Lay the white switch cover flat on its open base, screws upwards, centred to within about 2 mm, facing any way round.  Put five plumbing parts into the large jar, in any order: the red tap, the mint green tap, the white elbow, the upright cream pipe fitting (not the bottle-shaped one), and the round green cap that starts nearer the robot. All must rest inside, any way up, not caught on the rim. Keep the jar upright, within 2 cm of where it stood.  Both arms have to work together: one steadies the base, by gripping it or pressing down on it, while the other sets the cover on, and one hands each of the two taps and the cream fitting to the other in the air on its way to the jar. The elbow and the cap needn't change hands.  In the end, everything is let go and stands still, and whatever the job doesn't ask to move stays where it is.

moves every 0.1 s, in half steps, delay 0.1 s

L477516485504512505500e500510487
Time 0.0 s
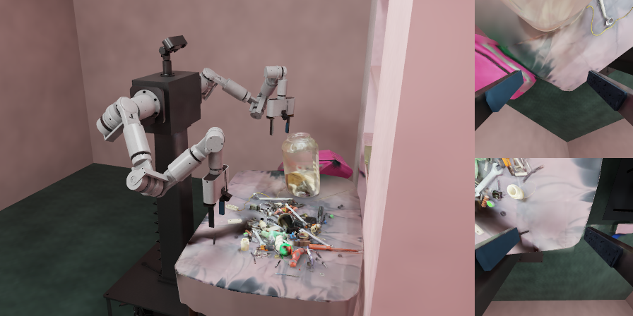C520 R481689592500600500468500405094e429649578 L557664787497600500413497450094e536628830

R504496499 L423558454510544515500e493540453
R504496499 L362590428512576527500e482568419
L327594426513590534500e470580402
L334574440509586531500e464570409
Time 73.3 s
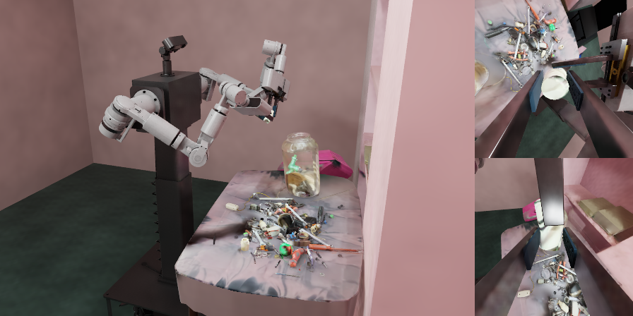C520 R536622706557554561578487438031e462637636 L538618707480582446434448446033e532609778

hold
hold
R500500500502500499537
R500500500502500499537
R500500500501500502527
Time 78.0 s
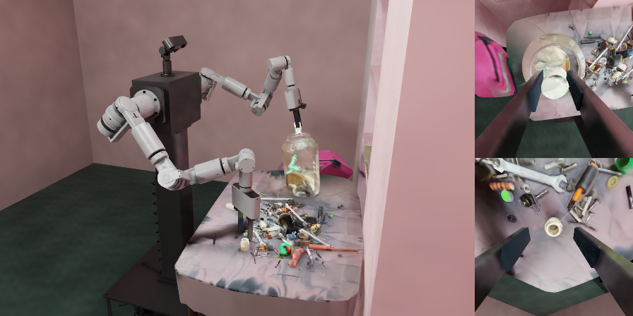C520 R507715612499600500549501413063e444652599 L579646755521597485463493407033e539618805

R500506500500500500495 L502520499
R500508500500500500495 L503524497
R500508500 L504528499
R500506500 L504528499
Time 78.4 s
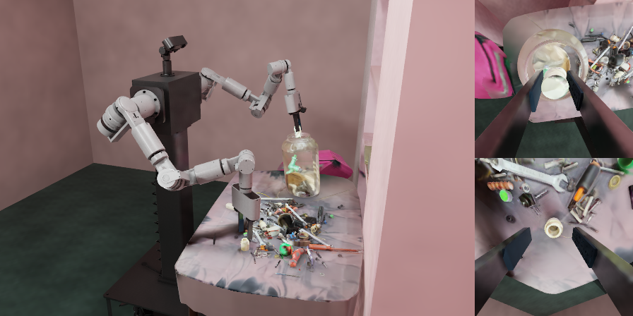C520 R508716612499600501549501413059e443652599 L579651754520597484463493407033e539621807

R500506500 L503524497
R500506500 L503522497
R500504500 L502520499
R500504500500500500495 L502518499
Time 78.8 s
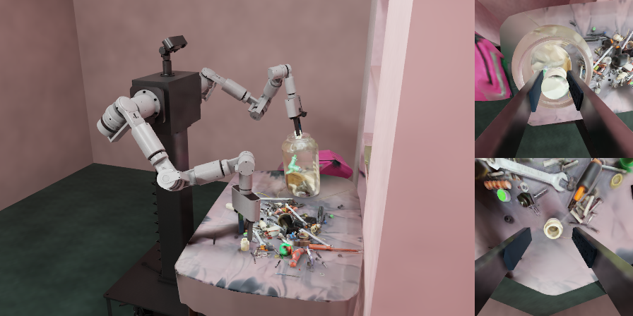C520 R508717612500600501549501413058e443653599 L579656754520597484463493407033e538625807

R500506500500500500495 L502516499
R499506498 L502514499
L502514499
R500502500 L502512499
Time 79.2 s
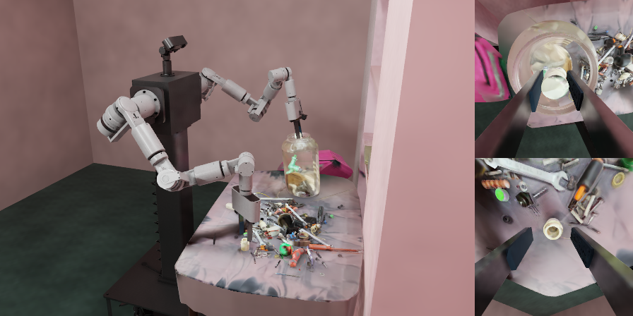C520 R508718612500600501549501413054e443653600 L580659754520597484463493407033e537627808

R500504500 L502510499
L502510499
R500502500 L502510499
R500502500 L502508499
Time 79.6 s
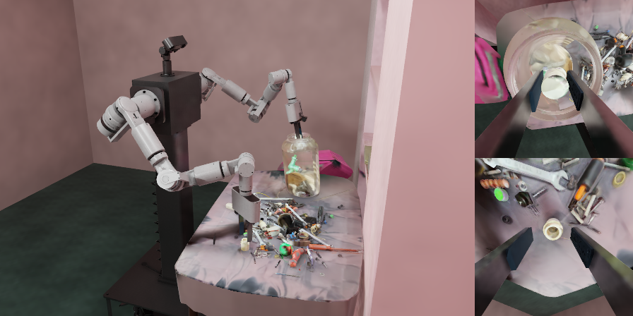C520 R508719612500600501549501413054e443653600 L580662753520597484463493407033e537628808

R502502499 L502506499
R500504500 L502506499
L500506500
L500506500
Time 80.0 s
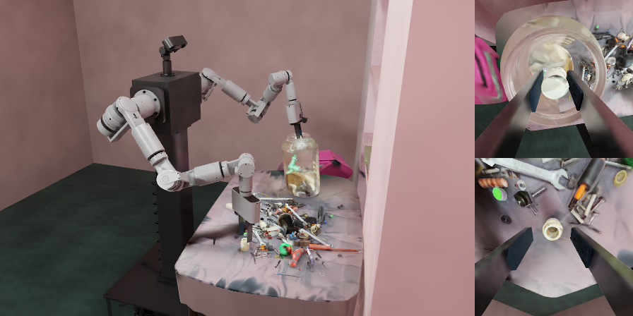C520 R507719612499600501549501413054e443653600 L580663753520597484463493407033e536629808

L500504500
L502504499
R500502500 L502504499
L500504500
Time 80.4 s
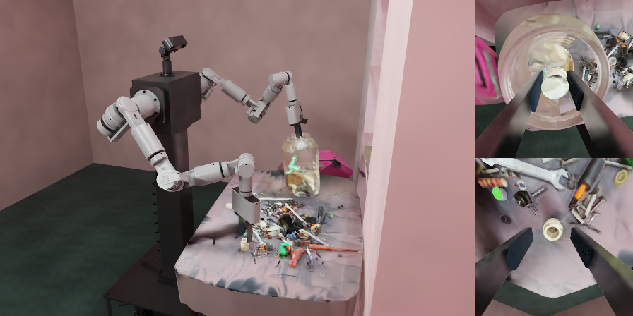C520 R507720612499600501549501413054e443653600 L581664753520597484463493407033e536629809

R500502500 L500504500
L502506499
L502506499
R500502500 L500504500
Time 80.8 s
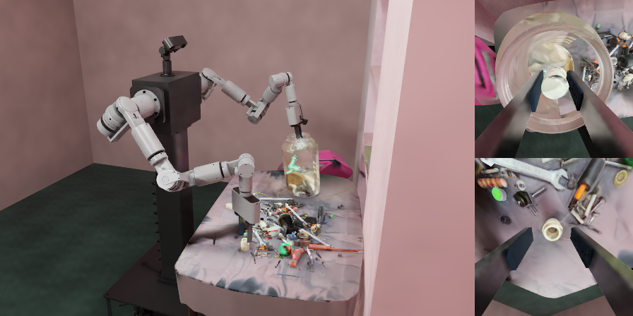C520 R508720612500600501549501413054e443653600 L581665753520597484463493407033e536630809

L500504500
hold
hold
hold
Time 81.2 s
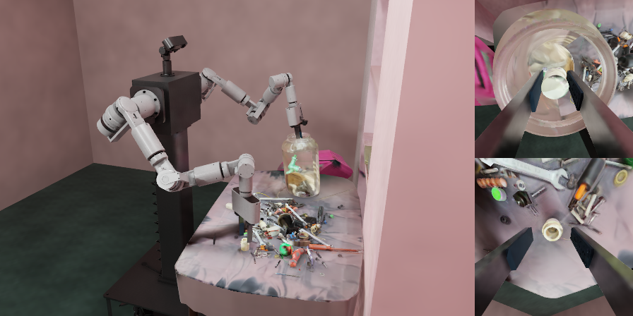C520 R508720612500600501549501413054e443654600 L581666753520597484463493407033e536631809

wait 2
R500510500 L502512499500500500490
R500518500 L505524496
R497520499 L505528496
R499520498 L503528497
R499520498 L503528497
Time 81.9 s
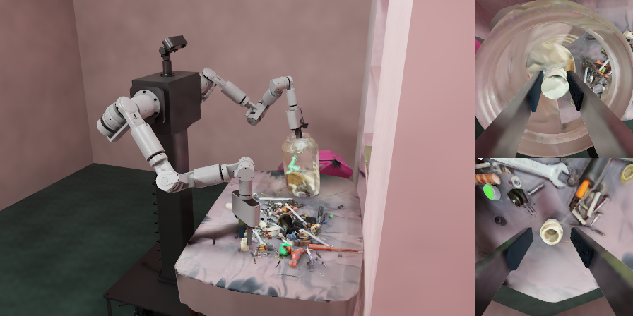C520 R507723611500600501549501413054e442655600 L582670752520597484463493407033e535633809

R497520499 L505526496
R498514501 L504516499
R500506500498500501493 L500506500501500502515
R500500500500500500493 L500502500500500500515
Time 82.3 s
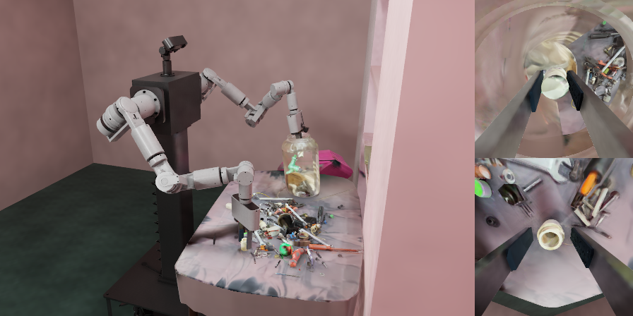C520 R507727611499600500549500413052e441655601 L582675752520597484463493407036e534635810

R500500500500500500487 L500500500500500500508
R500500500500500500487
R500500500500500500487
R500500500500500500487
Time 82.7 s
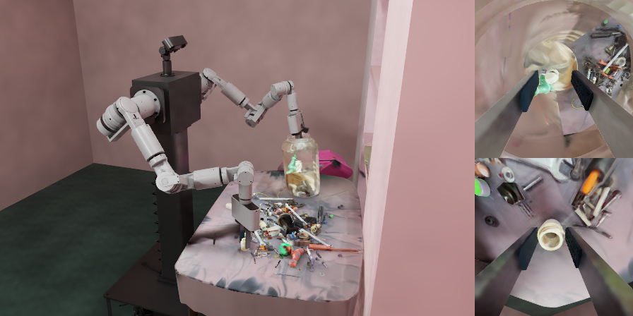C520 R507727611499600500549500413036e441656601 L582675752520597485463493407047e534635810

R500500500500500500487
R500500500500500500487
R500500500500500500493
R500500500500500500493
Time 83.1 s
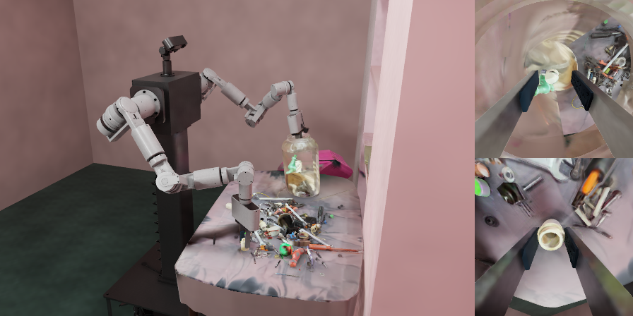C520 R507727611499600500549500413033e441656601 L582675752520597485463493407047e534635810

R500494500500500500493 L498488501
R500490500 L496476501
R501488497 L496472500
R501486497 L496472500
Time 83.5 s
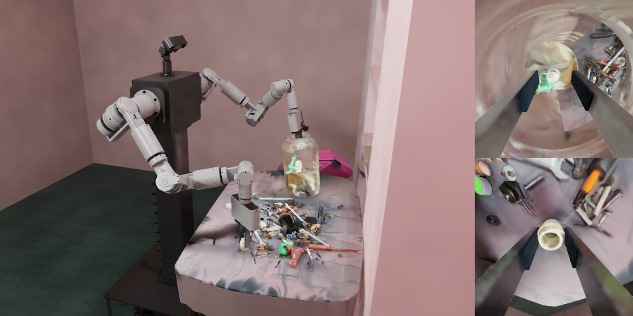C520 R507727611499600500549501413033e441655601 L582673753520597485463494407047e535634809

R502488499 L496472501
R502488499 L496472501
R500490500 L498480501
R500492500 L496480501
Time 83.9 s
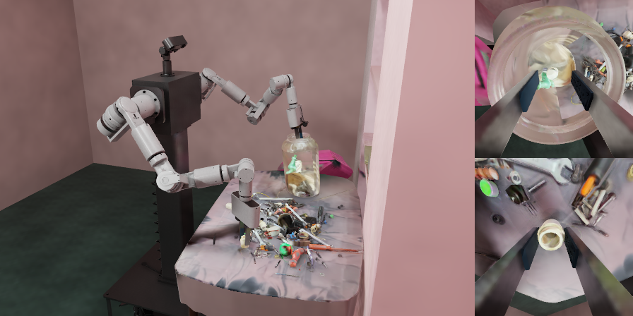C520 R507724612499600500550501413033e442655600 L581667753520597485463494407047e536630808

R500490500 L495474504
R500488500 L497472503
R500490500 L497474503
R500492500 L497476503
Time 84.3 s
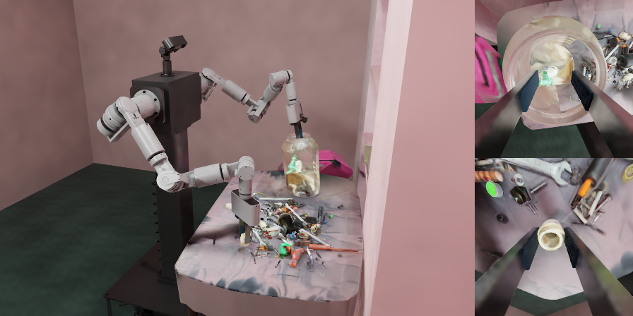C520 R507722612499600500550501413033e442654600 L580662754520597485463494407047e537628808

R500492500 L496480501
R500492500 L498482501
R500492500 L499484503500500500518
R500492500 L498484501500500500518
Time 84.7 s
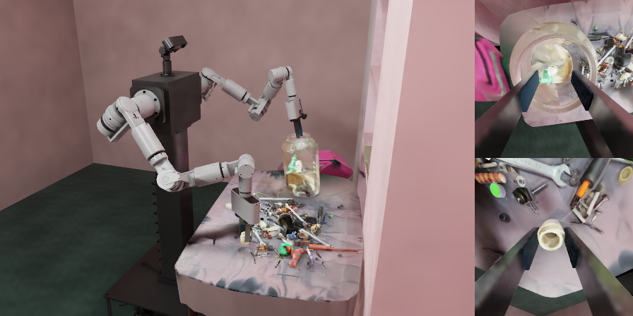C520 R507720612499600500550501413033e443654600 L580658754520597485463494407052e538625807

R500494500 L498484501500500500508
R500496500 L499486503
R500496500 L501488502
R500496500 L500490500
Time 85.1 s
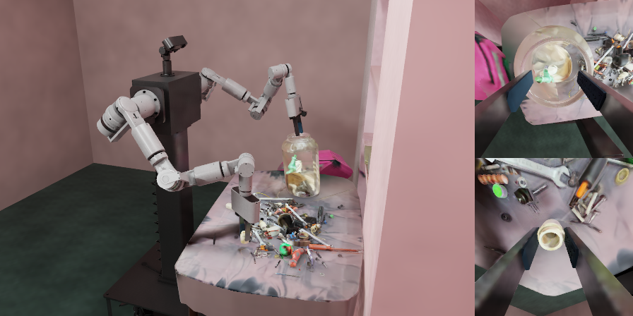C520 R507719612499600500550501413033e443653600 L580654754520597485463494407065e538623807

R500496500 L500490500
R500496500 L498492501
R500496500 L498492501
R500496500 L500494500
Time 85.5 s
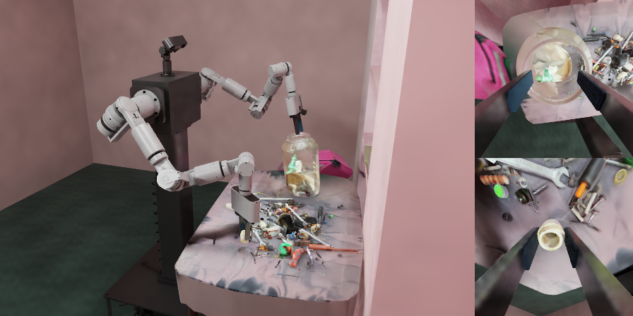C520 R507718611499600500550501413033e443653599 L579653755520597485463494407065e538622807

R500498500 L500494500
R500498500 L500494500
R500498500 L500494500
R500498500 L500494500
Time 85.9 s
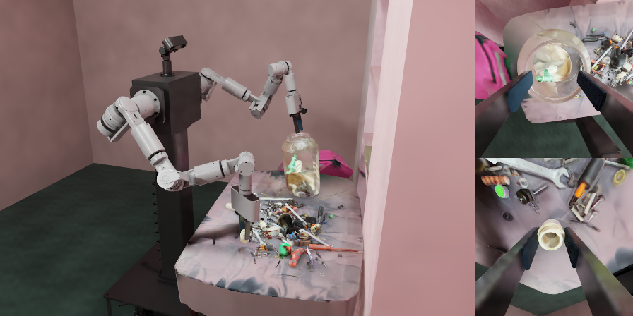C520 R507718611499600500550501413033e443653599 L579651755520597485463494407065e539621806

R500496500 L500494500
L498496501
L498496501
R500498500 L500494500e504492509
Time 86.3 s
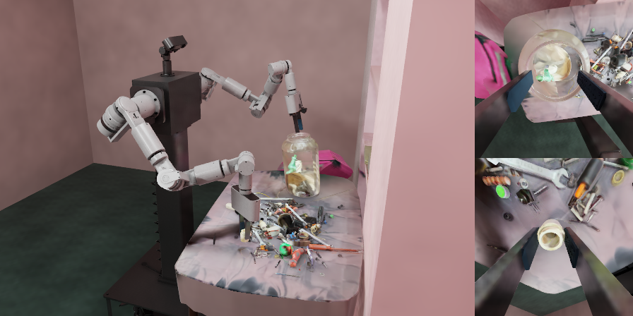C520 R507717611499600500550501413033e443653599 L579651755520597485463494407065e539620806

R500496500 L501494502e504492509
L501494502
L500496500
R500498500 L500496500
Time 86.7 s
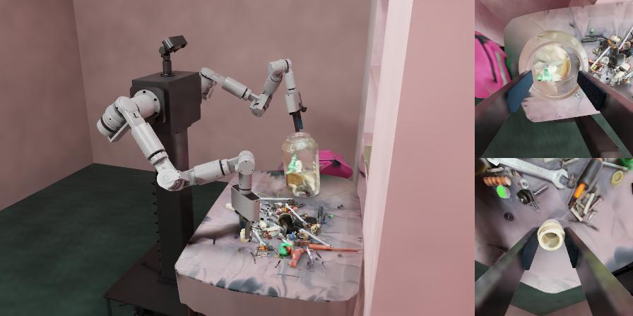C520 R507717611499600500550501413033e443652599 L579649754520597485463493407065e539619807

hold
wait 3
R531474544510492492490e516492513
R604398657536474471490e551472549
R661292779564452448490e585444590
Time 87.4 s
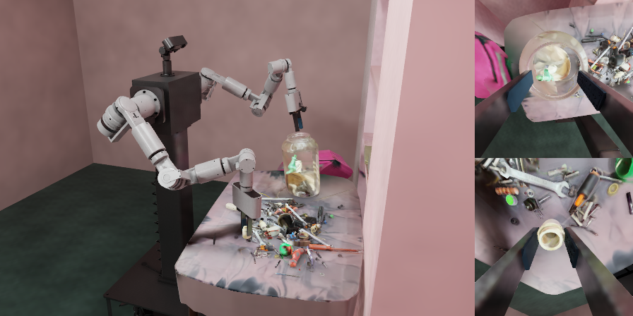C520 R512711620504600507554504416033e446650602 L579649755520597485463493407065e539619807

R600352687542466465490e555460561
R577298710547460459490e556446575
R551344658536470470490e540458555
R529284696543462460490e543444574
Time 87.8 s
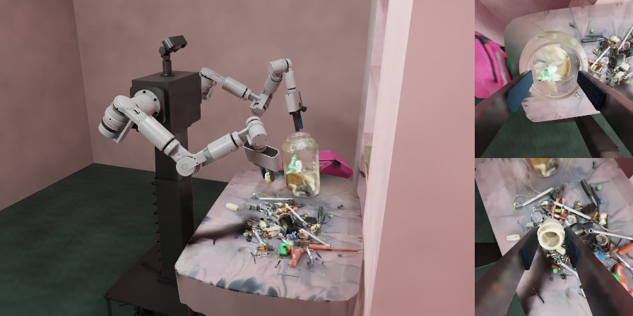C520 R536671667525584547579511439033e459640617 L579649755520597485463493407065e539619807

R515344637532470471490e529460553
R491322642533468468490e524454559
R483334626532470471490e520456554
R488412564515486484490e509478529
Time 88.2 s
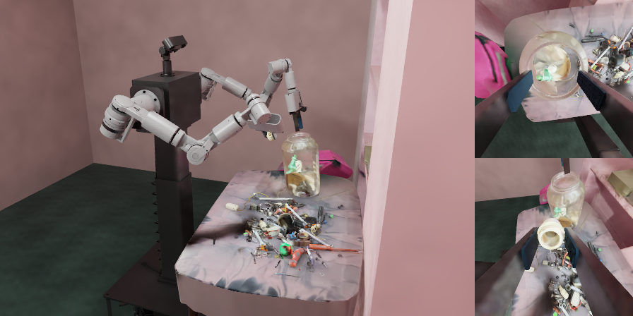C520 R537633699528562573592503462033e465631629 L579649755520597485463493407065e539619807

R497488510
hold
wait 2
L486490475493500503500e498500488
L450462412475500514500e494492451
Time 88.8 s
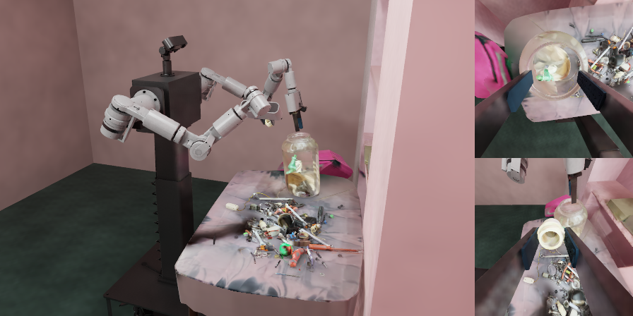C520 R536626704528557577594500466033e467628632 L578649754520597484463492407065e539618805

L404426348459502528500e486480411
L365398318453506539500e474468386
L340384325457512544500e465464383
L352394368466516541500e463466403
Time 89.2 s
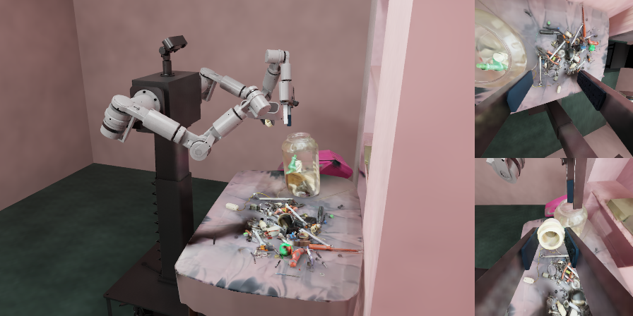C520 R536626704528557577594500466033e467628632 L556632722497590456469458415065e535615789

L400430420479512525500e472478438
L459474471493506509500e489492476
L492496496
hold
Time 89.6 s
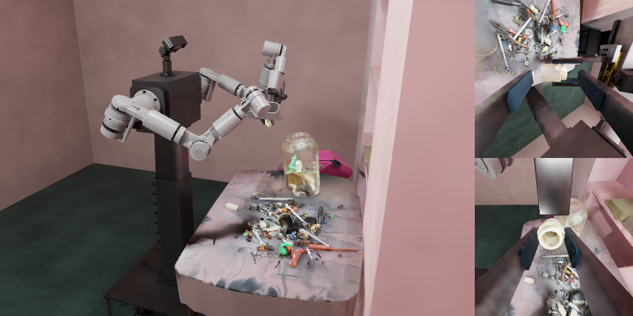C520 R536626704528557577594500466033e467628632 L538620707480582446471442424065e531611776

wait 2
R504490505
R509480512
R509478514
R509478514e507470491
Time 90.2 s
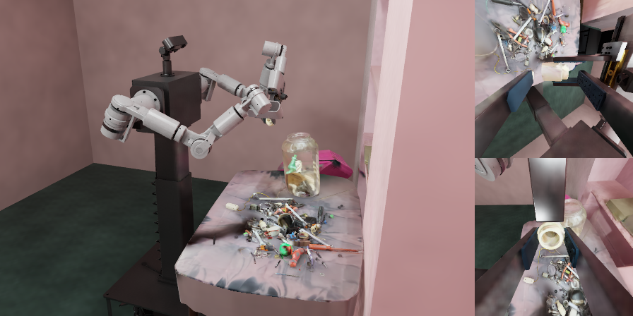C520 R537624704528558577594500465033e467625633 L538620707480582446471442424065e531611776

R509476514e508468486
R509476512
R509478514
R505486509
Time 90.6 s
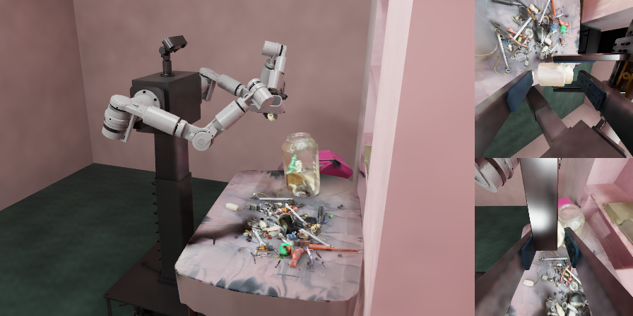C520 R539620707528558577594500465033e469620632 L538620707480582446471442424065e531611776

R501496502
R500500500e500496487
Re500494487
hold
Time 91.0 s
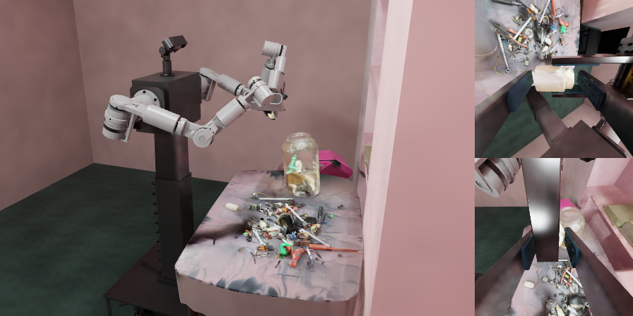C520 R540618709528557577594500466033e469618632 L538620707480582446471442424065e531611776

hold
hold
L500500500500500500495
L500500500500500500495
L500500500500500500490
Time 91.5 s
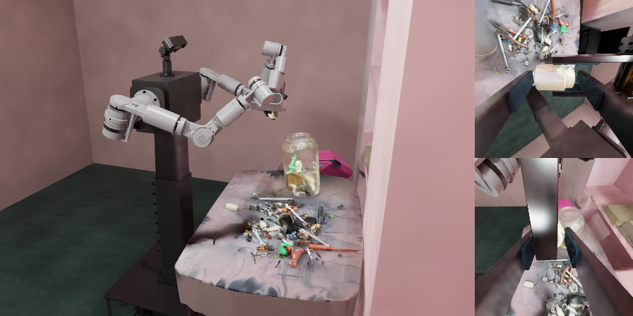C520 R540618709528557577594500465033e469618632 L538620707480582446471442424062e531611776

L500500500500500500490
L500500500500500500490
L499500498500500500490
L500500500500500500490
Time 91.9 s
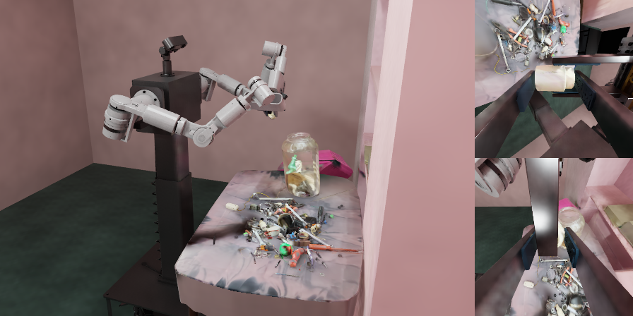C520 R540618709528557577594500466033e469618632 L538620707480582446471442424049e531611776

L500500500500500500490
L500500500500500500490
L500500500500500500490
L500500500500500500495
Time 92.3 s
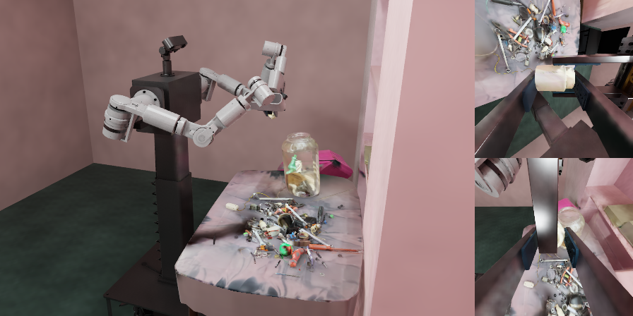C520 R540618709528557577594500466033e469618632 L538620707480582446471442424043e531611776

L500500500500500500495
L500500500500500500495
L500500500500500500505
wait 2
R500500500501500502536
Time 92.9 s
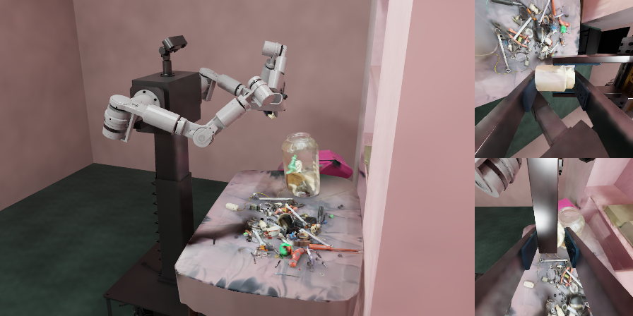C520 R540618709528557577594500466033e469618632 L538620707480582446471442424043e531611776

R500500500501500502536
R500500500500500500527
R500500500500500500513
hold
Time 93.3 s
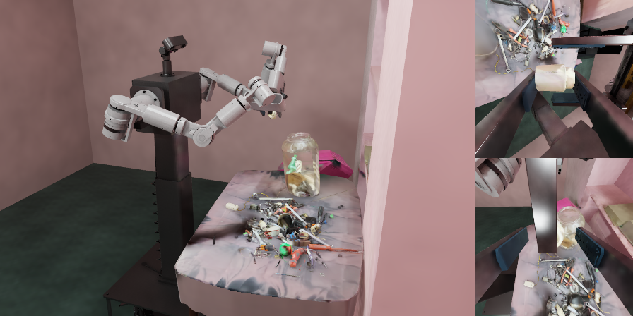C520 R540618709528558577594501465068e469617632 L538620707480582446471442424043e531611777

hold
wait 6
L529520521505496492500e508504516
L600568578520490473500e526518559
L663612650539486456500e539530603
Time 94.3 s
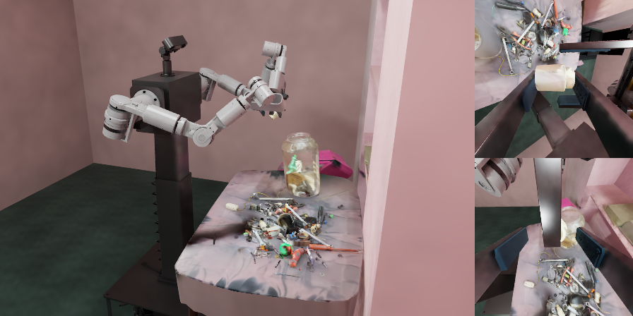C520 R540618709528558577594501465069e469617632 L544623712486584448469447421043e532612781

L679624704552488451500e538536629
L645602704553494459500e525530619
L589562646540496474500e514518582
L533522560515496490500e504508533
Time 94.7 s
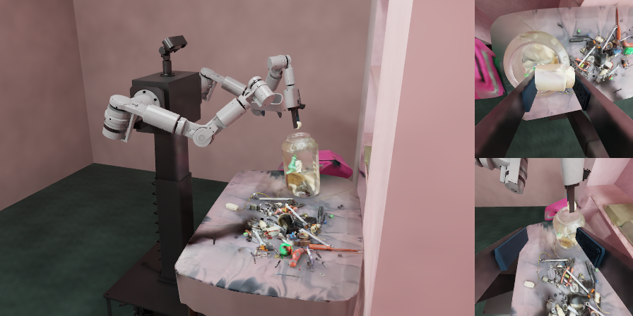C520 R540618709528558577594501465069e469617632 L577645750518597481463489408043e539617802

L506504511
hold
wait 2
R500508496499502503500e499504498
R503534484497508510500e496512495
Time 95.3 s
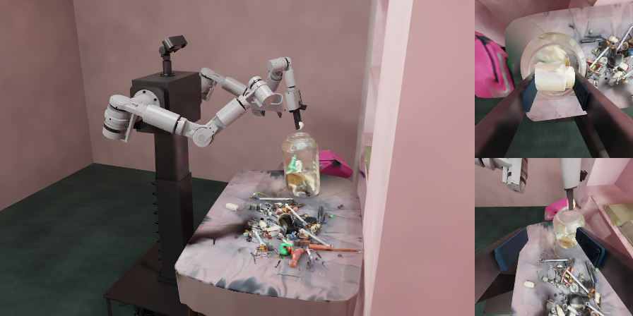C520 R540618709528558577594501465069e469619631 L579647755520597485463493407043e539618806

R504568466493516520500e495526491
R504598449489526528500e491536486
R503626435486534535500e485548484
R495646423483540541500e481552484
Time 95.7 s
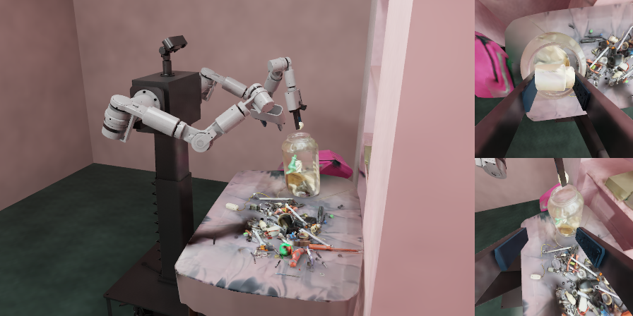C520 R541634700529567569586514450069e468624629 L579647755520597485463493407043e539618806

R484656412482546543500e476560481
R472664402479550546500e471562481
R459668396476552545500e467564480
R445662393475554541500e462566478
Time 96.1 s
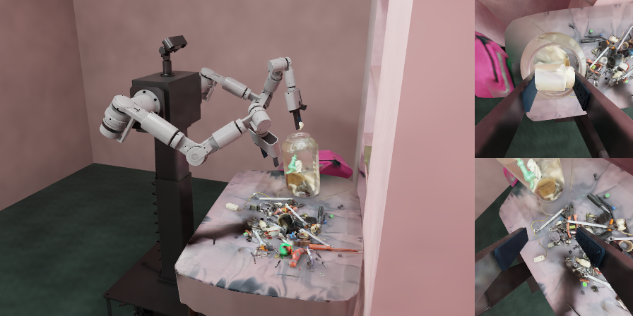C520 R535673677523587544548529417069e461638625 L579647755520597485463493407043e539618806

R434652392474556540500e458564479
R427638397475554535500e458560484
R423622403473550530500e456556486
R424604411473546525500e459548488
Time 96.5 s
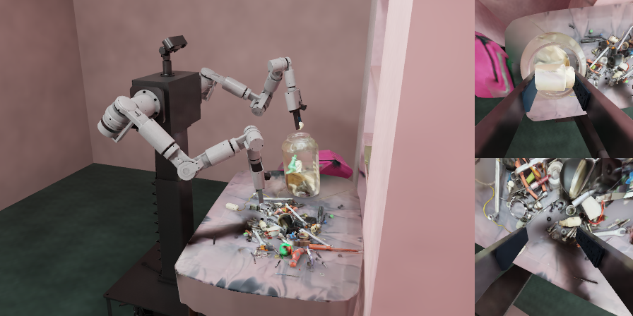C520 R522700657512597521507521402069e454649621 L579647755520597485463493407043e539618806

R429586424478540521500e462540489
R439566440482532515500e469532490
R456544457485524510500e476524494
R474524476491512505500e487512499
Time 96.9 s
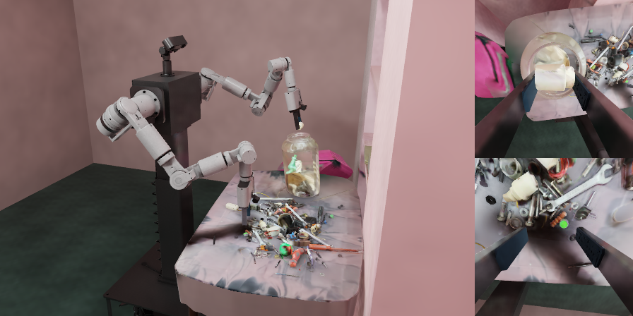C520 R508717642501600503477504403069e447657619 L579647755520597485463493407043e539618806

R490510491e496506500
hold
hold
hold
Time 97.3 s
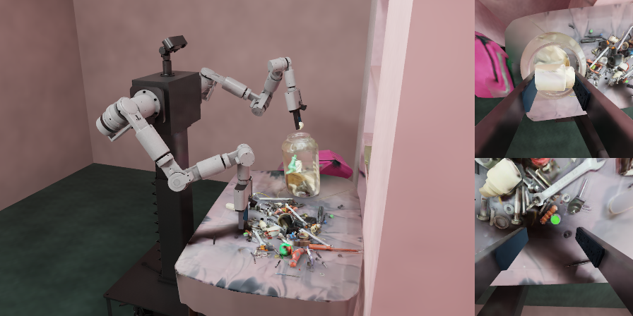C520 R506720640500600501474501404069e445659619 L579647755520597485463493407043e539619806

hold
R500502500500496500493 L500512500
R499504498500492500493 L502524499
R499506496500492500492 L502528499
R501506497500490500494 L501528497
R501506497500490500500 L501528497
